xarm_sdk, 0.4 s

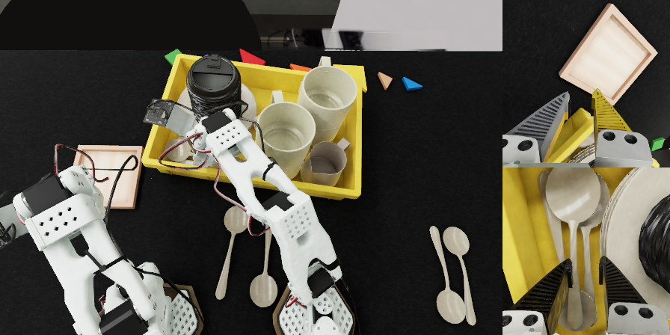R 262 58 57, 26 19 -95, 94 -29 20, 14. L 146 212 134, 30 19 -93, 76 54 36, 14. Camera -14 -1 559, 42 -3 -91, -1 -100 3
right.set_servo_cartesian([262.4, 58.2, 57.0, 167.9, -14.4, 76.1])
right.set_gripper_position(110)
left.set_servo_cartesian([146.3, 212.3, 134.1, 159.2, 1.0, 125.1])
left.set_gripper_position(106)

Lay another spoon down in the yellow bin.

right.set_servo_cartesian([265.1, 60.8, 63.5, 167.4, -15.2, 75.9])
right.set_gripper_position(100)
left.set_servo_cartesian([146.4, 212.1, 133.9, 159.3, 1.0, 125.0])
left.set_gripper_position(98)
